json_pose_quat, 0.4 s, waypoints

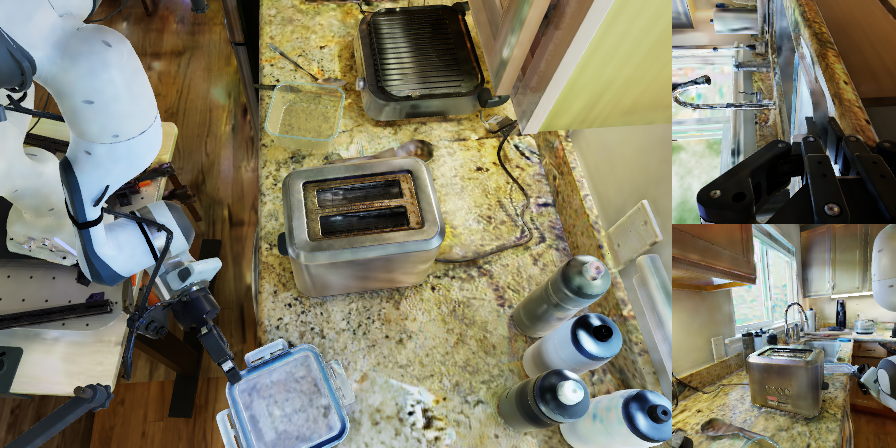R 393 -323 37, 58 -80 -13, -6 12 -99, 13. Camera 578 -461 883, -2 46 -89, 100 3 -1
{"arm": {"position": [0.393, -0.323, 0.037], "rotation": [0.210, -0.226, 0.718, -0.624], "gripper": 0.013}}

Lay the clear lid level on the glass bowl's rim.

{"arm": {"position": [0.407, -0.285, 0.204], "rotation": [0.271, -0.162, 0.623, -0.716], "gripper": 0.000}}
